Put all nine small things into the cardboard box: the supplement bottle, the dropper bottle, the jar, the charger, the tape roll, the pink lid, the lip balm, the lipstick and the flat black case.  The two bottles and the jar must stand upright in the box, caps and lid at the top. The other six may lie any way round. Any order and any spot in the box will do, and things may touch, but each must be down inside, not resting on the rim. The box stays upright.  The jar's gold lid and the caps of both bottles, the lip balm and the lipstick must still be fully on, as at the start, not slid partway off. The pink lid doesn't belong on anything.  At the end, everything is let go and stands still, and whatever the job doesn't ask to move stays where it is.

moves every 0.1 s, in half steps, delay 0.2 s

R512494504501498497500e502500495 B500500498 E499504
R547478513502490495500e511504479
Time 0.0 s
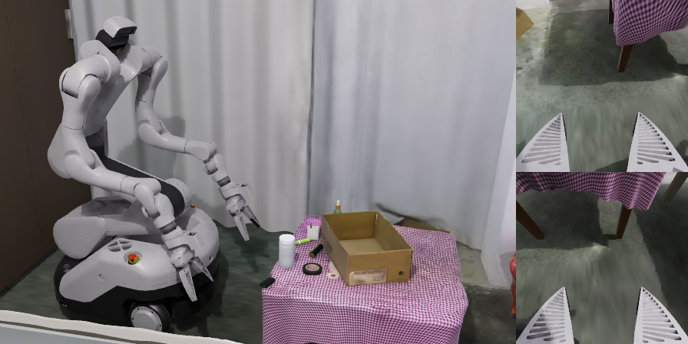C521 R460770650545588483467498406119e354663700 L503767758548586483464502407119e395663809 E500536

R594454530507478489500e528506454
R624432538507466485500e540508430
R636414540507458485500e552504409
R631400539506452487500e562494390
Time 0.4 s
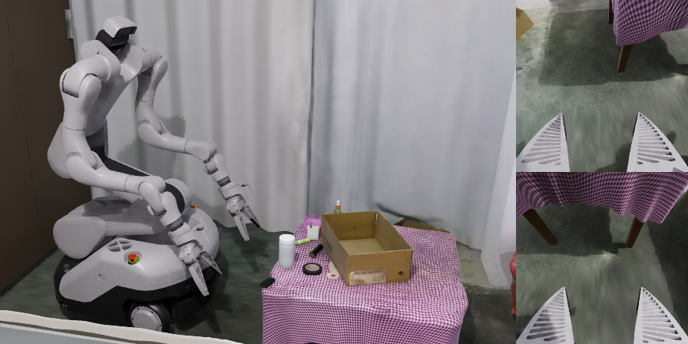C521 R472764655551586491477503403119e358663694 L503767758548586483464502407119e395663809 E500536

R613392529503450490500e571482374
R583394510501450497500e573464362
R546398479498452505500e574444354
R512400445496458512500e569424351
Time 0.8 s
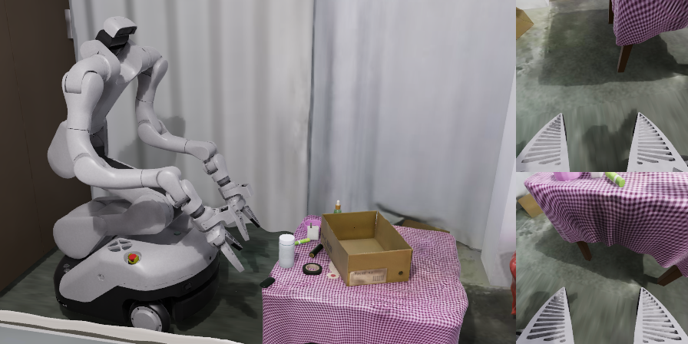C521 R495745668556581516513511401119e369661672 L503767758548586483464502407119e395663809 E500536

R481400407496468518500e557404353
R455394378496480525500e543388363
R437384357499492526500e524378374
R426372350503502525500e504372390
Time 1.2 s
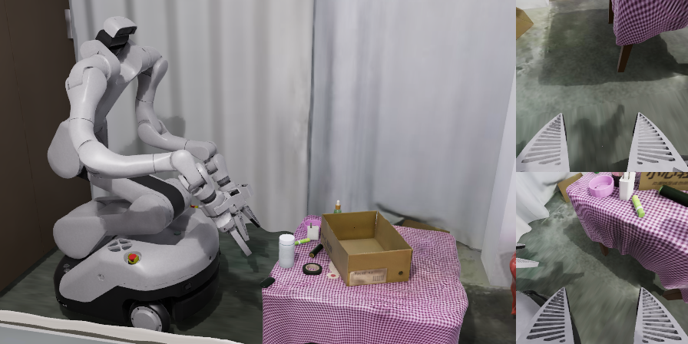C521 R493728662539586532540516410119e380647645 L502767758548586483464502407119e395663809 E500536

R419366355506510523500e487374407
R421362371509518518500e473382425
R427366395511522513500e462396442
R434378418514524510500e457412458
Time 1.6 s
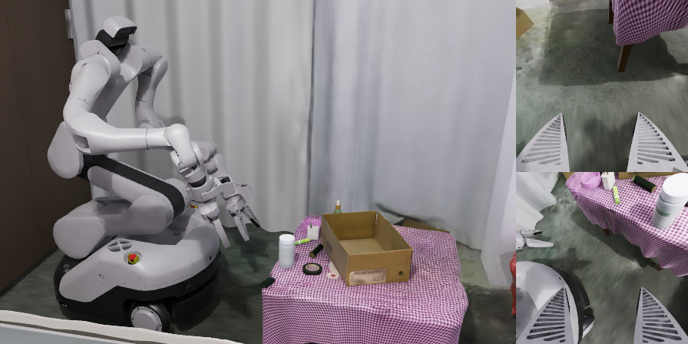C521 R476705638522590537536528411119e381624624 L502767758548586483464502407119e395663809 E500536

R448396438515522505500e460432472
R463420456511516502500e468452482
R476452475506510500500e479472490
R492476490502506499500e490488495
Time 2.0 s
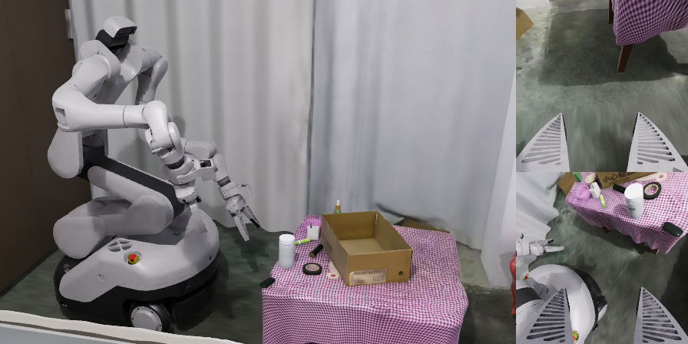C521 R463684624521588543521539410119e374608616 L502767758548586483464502407119e395663809 E500536

R497492499
hold
hold
hold
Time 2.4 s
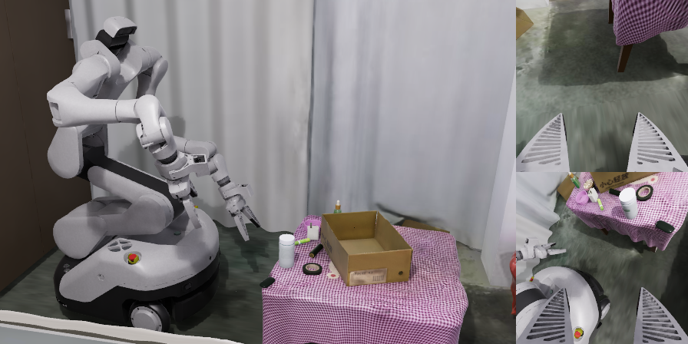C521 R461679622523587544518541410119e372605615 L502767758548586483464502407119e395663809 E500536

hold
B505501501
B510502503
B514503504
B518504504
B520504503
B521505504
B522505504
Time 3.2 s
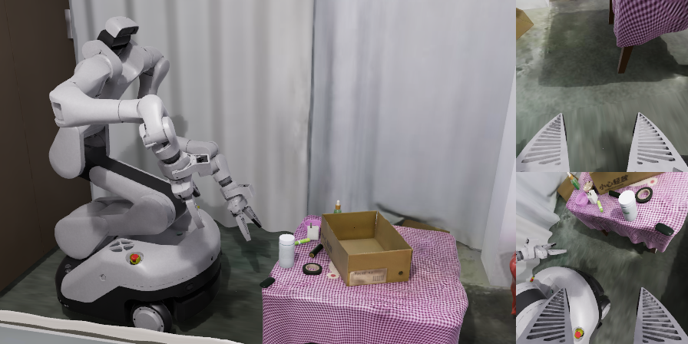C521 R464679621523587544518541410119e374605615 L505767757548586483464502407119e397663808 E500536

B522506504
B522506504
B522506504
B522506505
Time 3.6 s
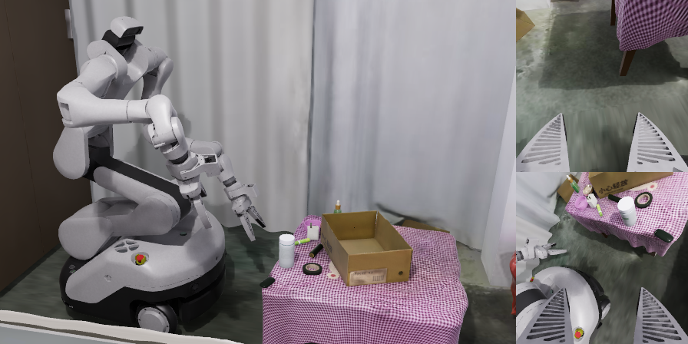C521 R469679621523587544519541411119e379605614 L509767757548586484465502406119e401663807 E500536

B522506504
B522506504
B522506504
B522506504
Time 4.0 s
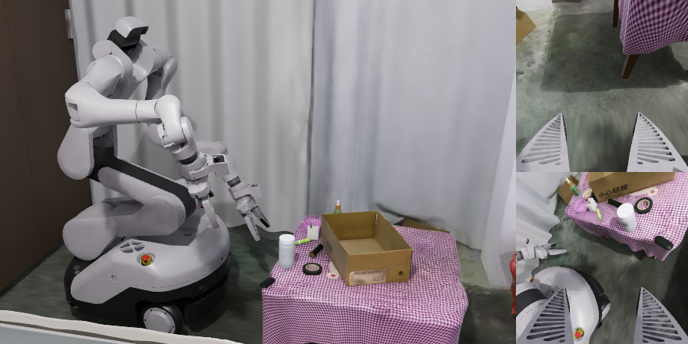C521 R475679621522587544520541411119e386605613 L514767758548586484466502406119e406663807 E500536

B522506505
B522506505
B522506504
B522506504
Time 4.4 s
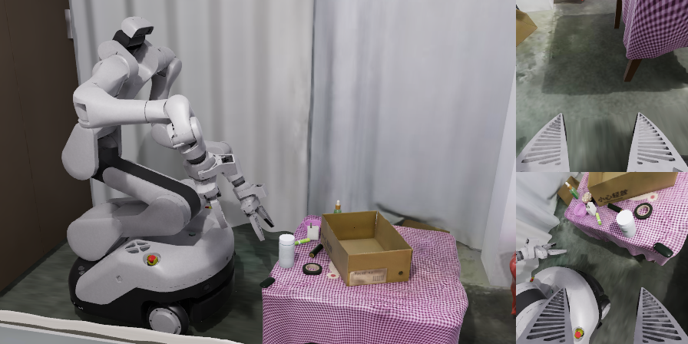C521 R480679621522587545520541411119e391605612 L518767758548586484466502406119e410663806 E500536

B522506504
B522506504
B522506505
B522506505
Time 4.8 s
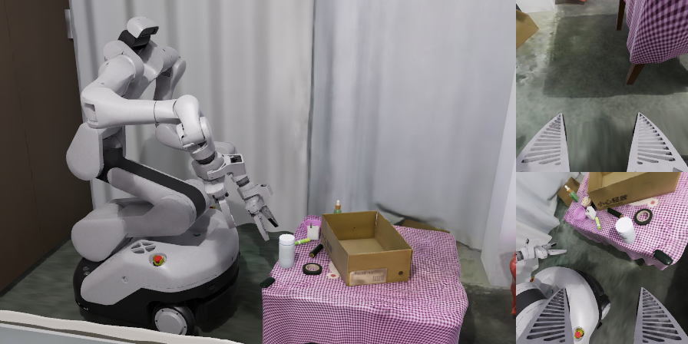C521 R486679621521587545521541411119e397605612 L523767758548586485467502406119e414663806 E500536

B522506504
B522506504
B522506504
B522505504
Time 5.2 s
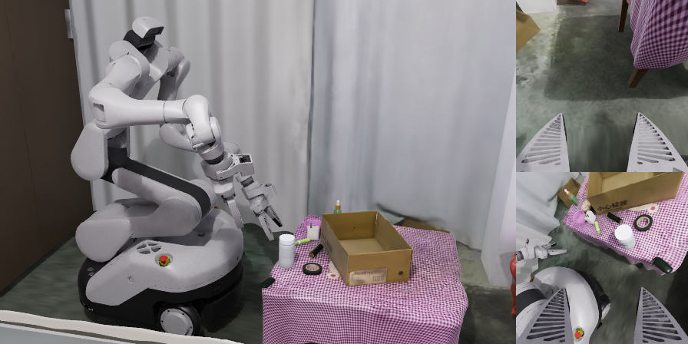C521 R492679621521587545522541411119e403605611 L528767759548586485468502405119e418663805 E500536

B522505504
B522505504
B522506505
B522506505
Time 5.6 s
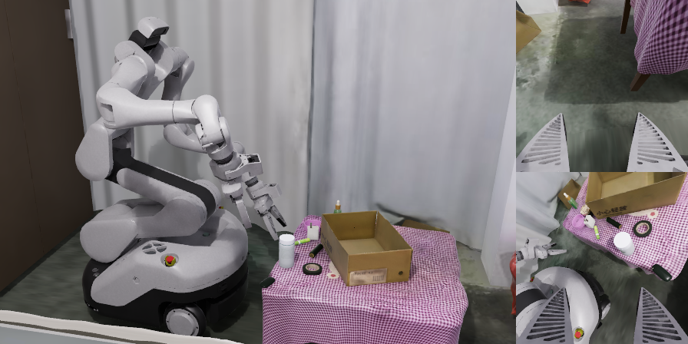C521 R498679622521587545522541411119e409605611 L532767759548586486469502405119e423663805 E500536

B522506504
B522506504
B522506504
B522506504
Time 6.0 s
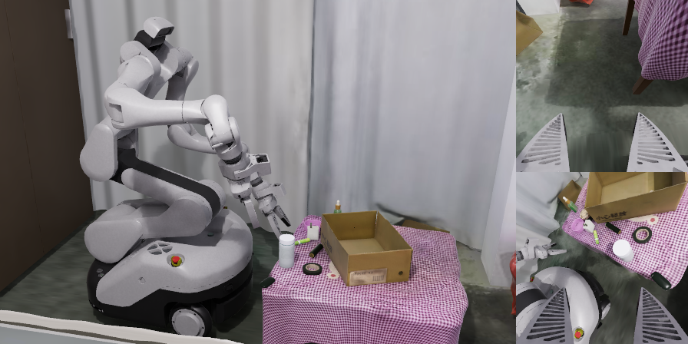C521 R505679622520587545523541412119e416605610 L538767760549586486470502405119e427663805 E500536

B522506504
B522506505
B522506505
B522506504
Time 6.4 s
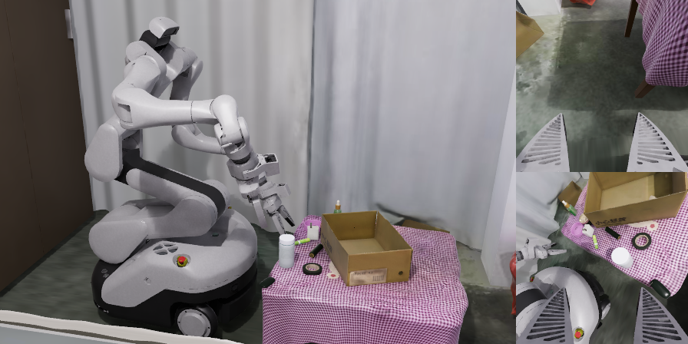C521 R510679622520587546524541412119e422605610 L542767760549586487471502404119e432663804 E500536

B522506504
B522506504
B522506504
B522506504
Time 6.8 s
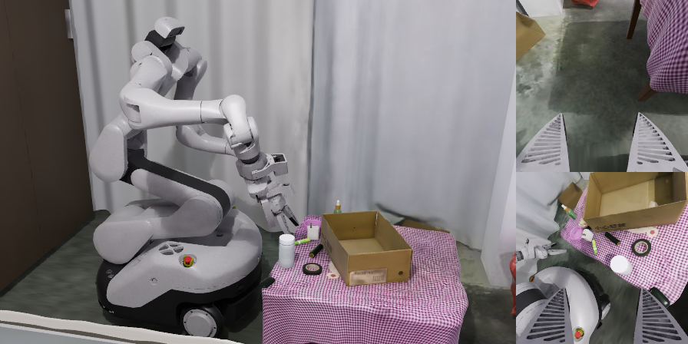C521 R516679623519587546525541412119e428605609 L547767761549586487471502404119e436663804 E500536

B522505504
B522505505
B522505505
B522506504
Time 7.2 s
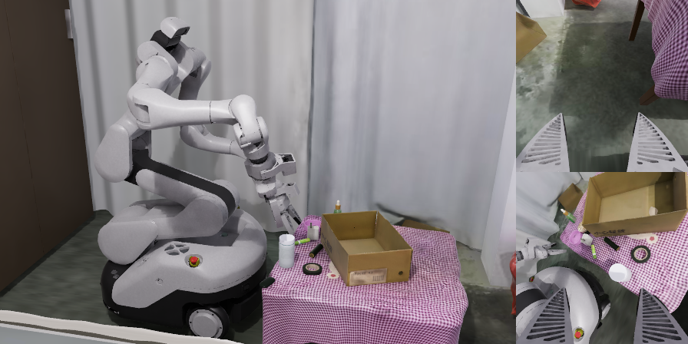C521 R521679623519587546525541412119e433605609 L551767762549586487472502404119e440663804 E500536

B522506504
B522506504
B522506504
B522506505
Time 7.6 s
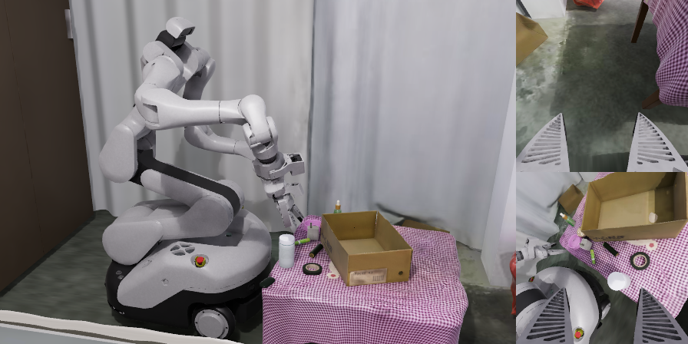C521 R528679623519587546526541413119e440605609 L557767762549586488473502404119e445663803 E500536

B522506505
B522506504
B522506504
B522506504
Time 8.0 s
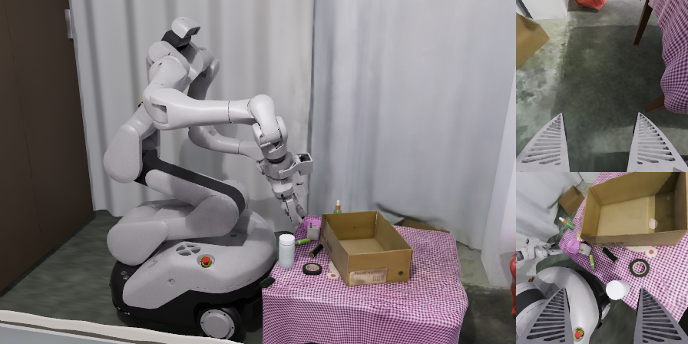C521 R533679624518587546527541413119e445605608 L561767763549586488474502404119e449663803 E500536

B522505504
B522505504
B522505505
B517505503
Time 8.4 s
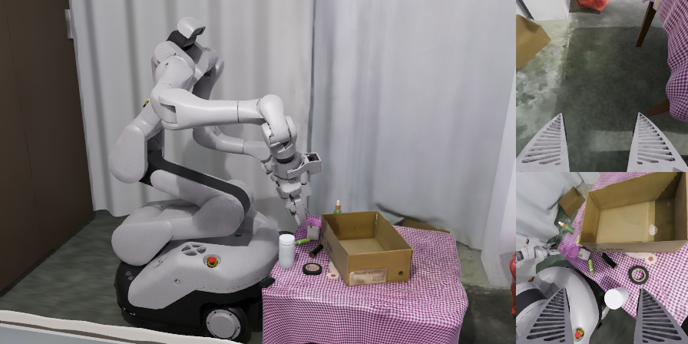C521 R540679624518587546528541413119e452605608 L566767764549586489475502403119e454663803 E500536

B512504502
B507503501
B504502501
hold
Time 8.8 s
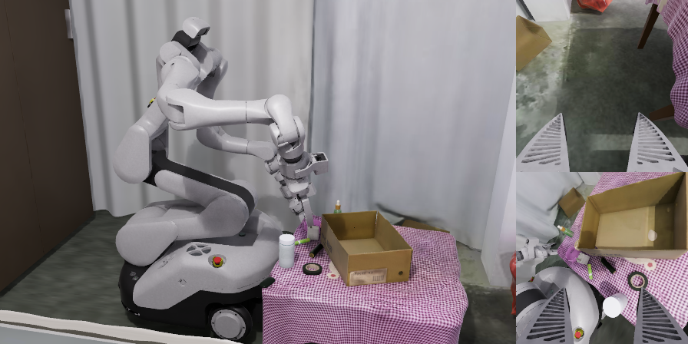C521 R544679625518587546528541413119e456605608 L570767765549586489475502403119e457663803 E500536

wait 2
R507512523496490501500e515504505
R528538582485464499500e549514515
R554556648470430493500e589518530
R573546696460406481500e616510546
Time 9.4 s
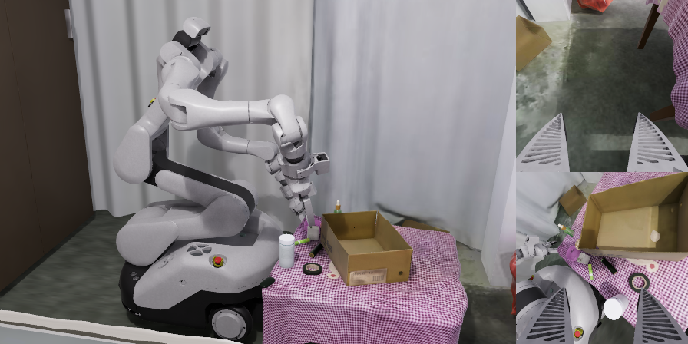C521 R545682629514588545533539414119e460606609 L570767765549586489475502403119e457663803 E500536

R581518709460398470500e622496555
R569498685464410469500e606484555
R546486627478440476500e571482541
R524486560491472488500e531490519
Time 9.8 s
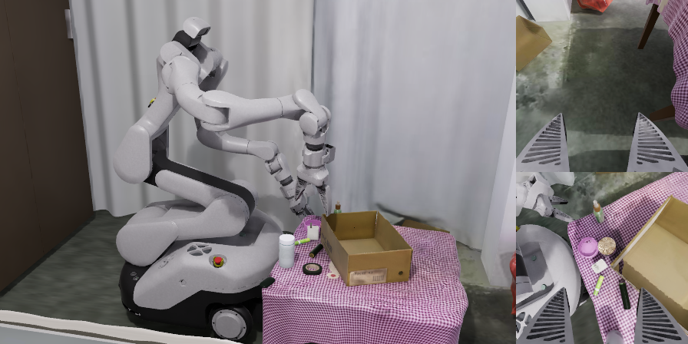C521 R556692663503597524581512442119e478607617 L570767765549586489475502403119e457663803 E500536

R511494514497492495500
hold
hold
hold
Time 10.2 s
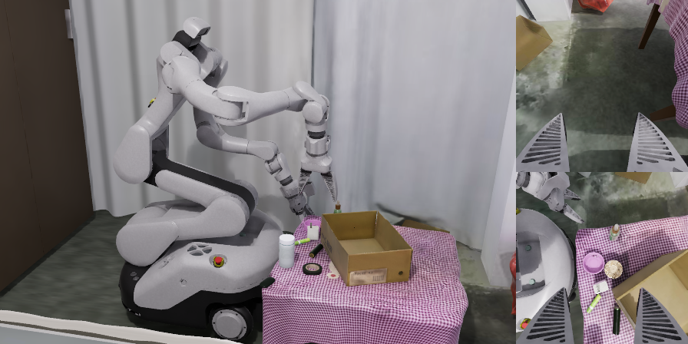C521 R560690676506598519591502459119e487606621 L570767765549586489476502403119e457663803 E500536

hold
hold
hold
hold
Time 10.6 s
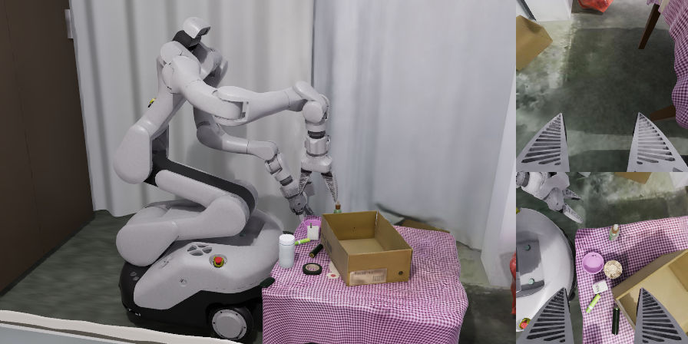C521 R561690675507598518591501459119e487606622 L570767765549586489476502403119e457663803 E500536

hold
R502516516498492500500e511502510
R504552552492470502500e536506533
R505584585484444500500e564508561
R500596597478430501500e574506579
R496584579475432500500e568500579
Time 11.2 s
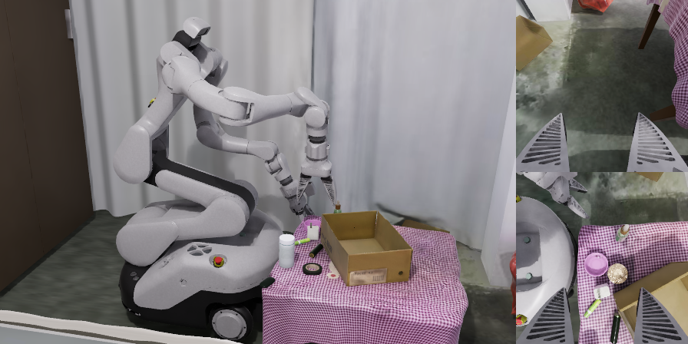C521 R560696679504599516594501467119e489607624 L570767765549586489476502403119e457663803 E500536

R501552549481452498500e544496557
R508514525494478499500e521496528
R510498506
R506496499
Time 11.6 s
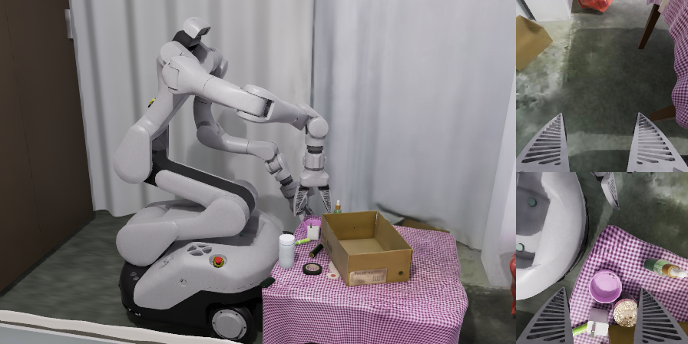C521 R558715694500600500599500511119e501608638 L570767765549586489476502403119e457663803 E500536

R503496497
R503496497
R503496497
R503496497
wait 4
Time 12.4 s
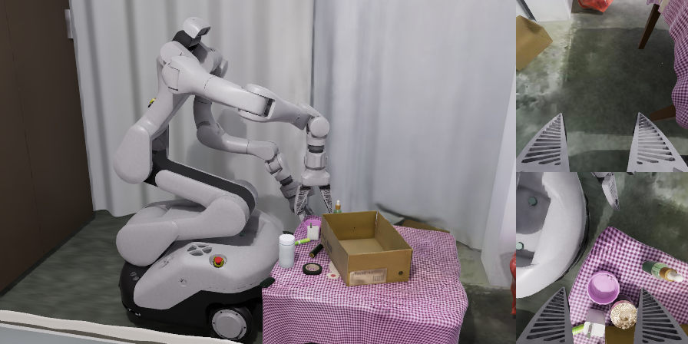C521 R559714694500600500599500513119e502608639 L570767765549586489476502403119e457663803 E500536

R501512498500500498494
R501524496500500498494
R498532492500500500488
R496528493500500500488
R498528499500500500488
R496532499500500500488e502506508
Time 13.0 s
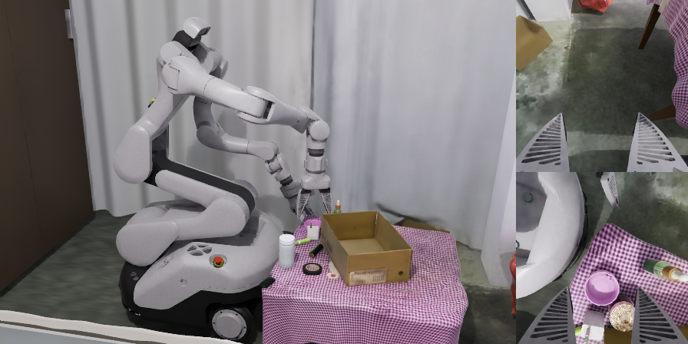C521 R560718693501600500599499513105e501609639 L570767765549586489476502403119e457663803 E500536

R496528501500500500492e504504507
R497518505
R497512507
R491512506
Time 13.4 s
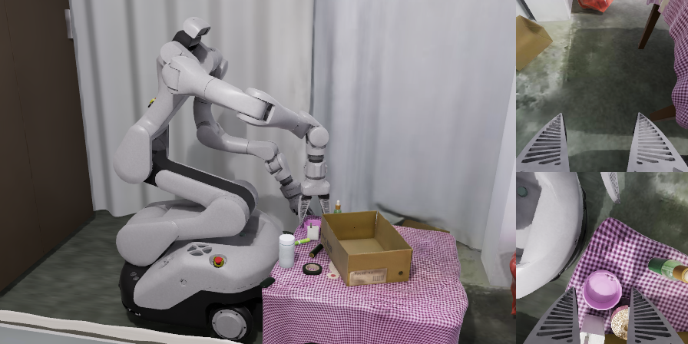C521 R560723692501600499599499512090e501611639 L570767765549586489476502403119e457663803 E500536

R491510506
R493508504
R493506504500500502494
R493506504500500502494
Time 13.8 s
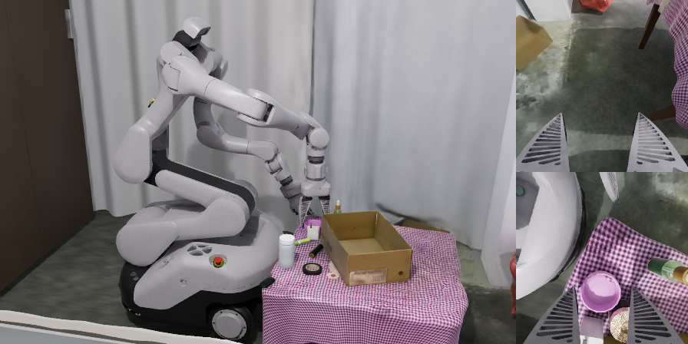C521 R560724692501600500599499512090e501611640 L570767765549586489476502403119e457663803 E500536

R493504504500500502488
R491504504500500502488
R493504504500500502488
R497502503500500500488
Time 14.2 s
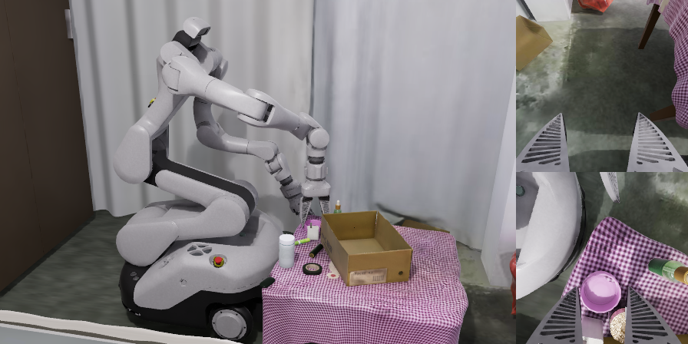C521 R560724692501600499599499512079e501611640 L570767765549586489476502403119e457663803 E500536

R499488502500500500488
R498476500500500500488
R501468496500502500494
R503466495500502500494
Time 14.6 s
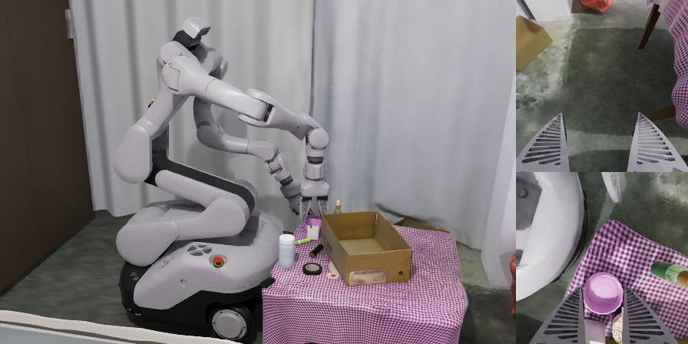C521 R559724693500600500599500513067e502611640 L570767765549586489476502403119e457663803 E500536

R506464499500502498494
R506464499500502498504
R506464499
R506462499e507468494
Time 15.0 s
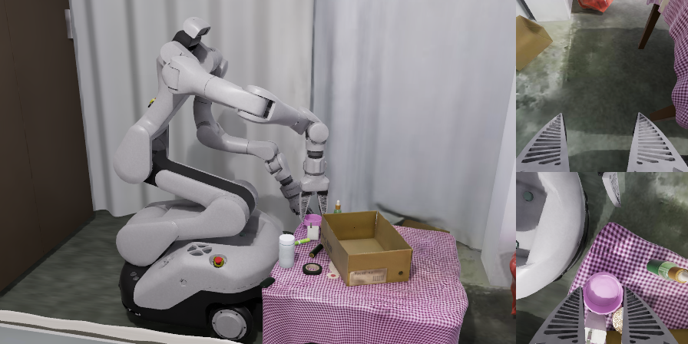C521 R559719693500600500599500513067e502608639 L570767765549586489476502403119e457663803 E500536

R506462499e507466494
R509464496
R507478496
R503490495
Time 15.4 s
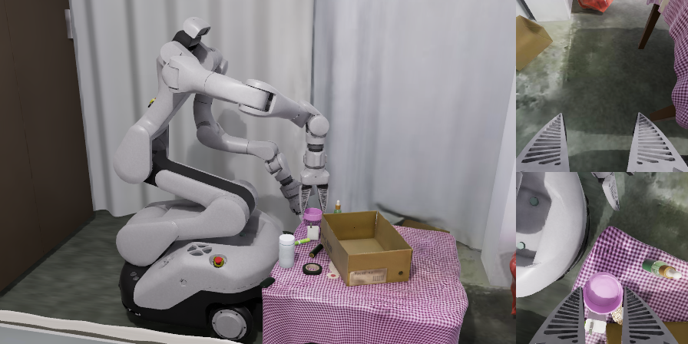C521 R558713693500600500599500512067e503604638 L570767765549586489476502403119e457663803 E500536

R501494496
R501496496
R501496498
hold
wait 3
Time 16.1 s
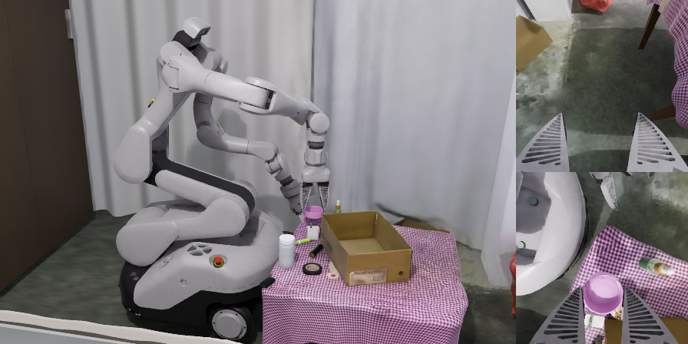C521 R559711693501600500599499512067e503602637 L570767765549586489476502403119e457663803 E500536

R514482491e501488498
R549436464e504462493
R587382432e506432488
R607342411e505416486
R596336410e501418487
R565378434e498442492
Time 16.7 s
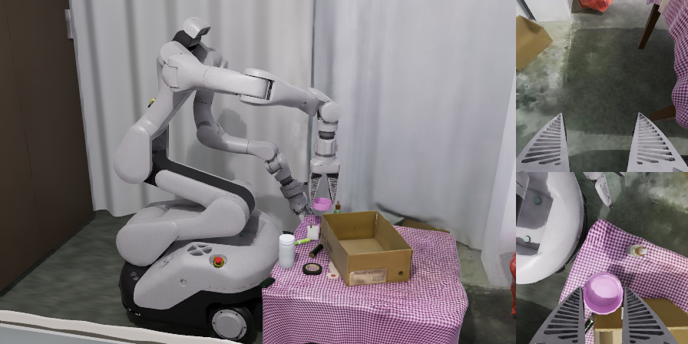C521 R568696684498600500599502512067e504594636 L570767765549586489476502403119e457663803 E500536

R534440468e497472497
R514484491
R505498497
R503498497
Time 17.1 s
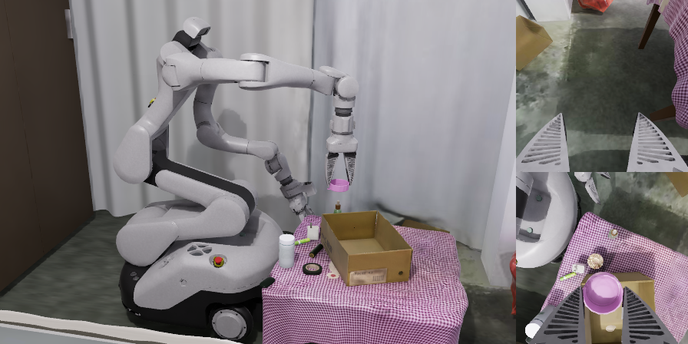C521 R578677674500600500599500511067e504584634 L570767765549586489476502403119e457663803 E500536

R503498497
R503498497
R503498497
R503498497
hold
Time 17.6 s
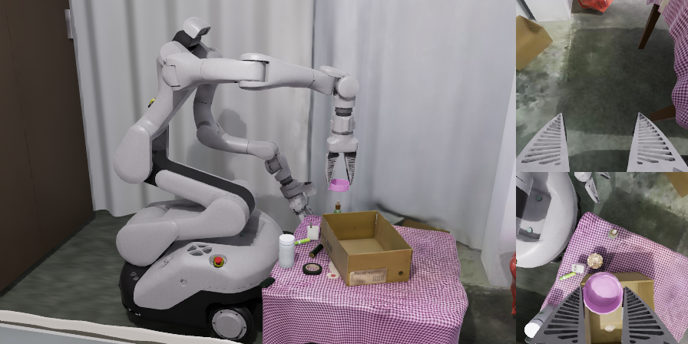C521 R579676673500600500599500512067e504584634 L570767765549586489476502403119e457663803 E500536

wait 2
R508510492502504500500e498506499
R528536471505514497500e498522499
R548574442508528492500e493544497
R553608403508540492500e488562494
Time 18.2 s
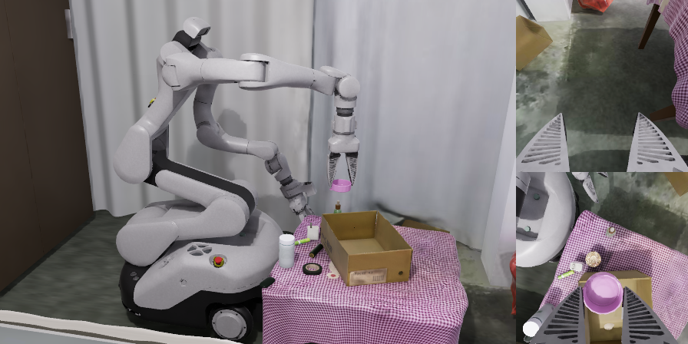C521 R581677671502600500600498510067e504585634 L570767765549586489476502403119e457663803 E500536

R549630365506548490500e485574497
R536640338501552487500e481578496
R513636318495550489500e477576497
R493620321491544490500e477568499
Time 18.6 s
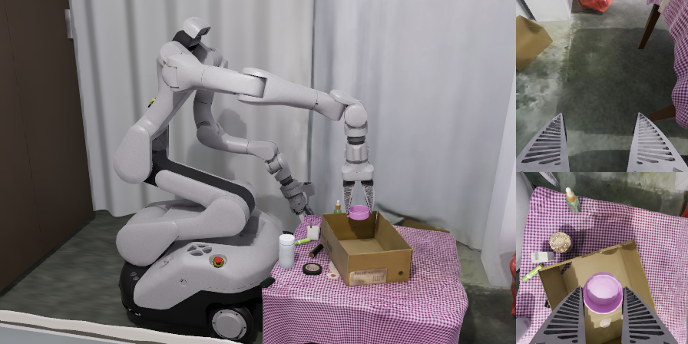C521 R594696649512599502598489481067e502596634 L570767765549586489476502403119e457663803 E500536

R480594351492536492500e479554499
R476560407495522497500e485534499
R485528462498510500500e494516501
R496510499
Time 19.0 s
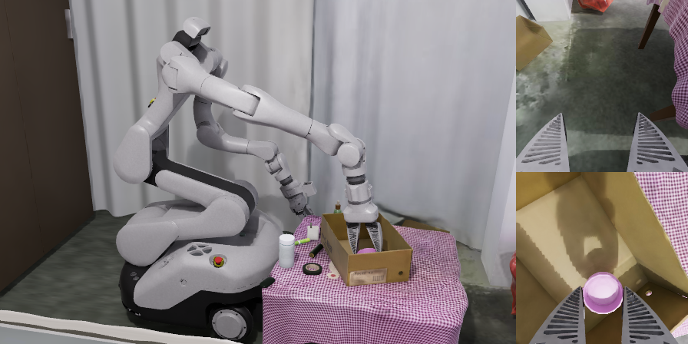C521 R595716616519598492587479456067e498607633 L570767765549586489476502403119e457663803 E500536

R498506509
R497506507
R497506507
R497506507
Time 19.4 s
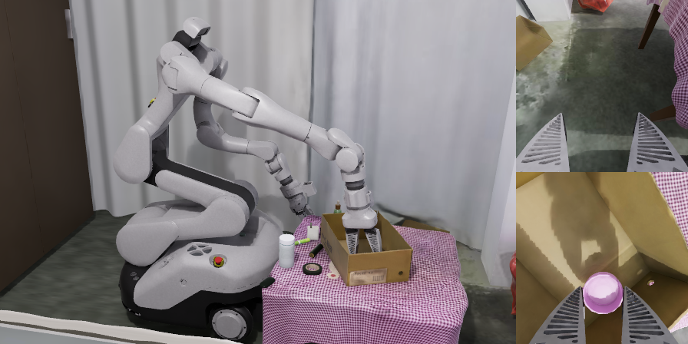C521 R594718613519598491586479454067e498609634 L570767765549586489476502403119e457663803 E500536

R499504502
hold
hold
hold
